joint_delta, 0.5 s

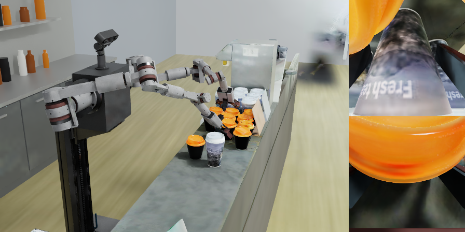R joints 12 115 -34 -51 108 28 23, 577 236 25, 40 54 -74, 80 -59 0, 71. L joints -9 52 7 -98 -74 117 40, 532 517 64, 5 59 -81, -100 7 -1, 77. Camera 983 -1679 837, -32 88 -34, 94 34 0

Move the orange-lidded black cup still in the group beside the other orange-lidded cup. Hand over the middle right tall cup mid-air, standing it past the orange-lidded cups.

R492494519501474511504491 L502496501497503497506491
